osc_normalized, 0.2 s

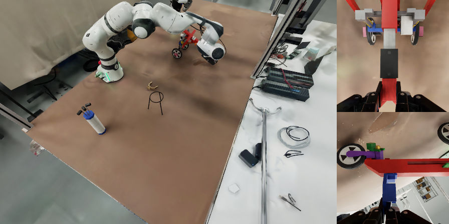R 621 6 151, -26 87 -43, -90 -5 44, 6. L 260 -7 264, -20 1 -98, 6 -100 -2, 23. Camera 855 -1124 852, -29 49 -82, 87 49 -2

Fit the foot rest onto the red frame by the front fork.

[0.009, -0.001, -0.007, 0.003, 0.009, -0.002, 1.00, 0.000, 0.000, 0.000, 0.000, 0.000, 0.000, 0.99]
